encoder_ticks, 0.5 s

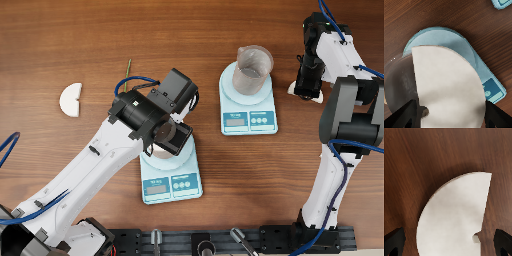R joints -5 133 103 -63 11 103, 424 -328 17, -7 -20 -98, -95 33 0, 76. L joints -38 86 76 -68 -2 -5, 241 70 178, 18 -11 -98, -54 -84 0, 55. Camera 29 29 889, 30 -2 -95, -2 -100 1
1989,3560,3222,1329,2176,3225,76,1617,3027,2912,1271,2025,1986,55

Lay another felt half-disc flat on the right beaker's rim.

1987,3560,3222,1329,2176,3227,14,1617,3030,2909,1273,2028,1990,68
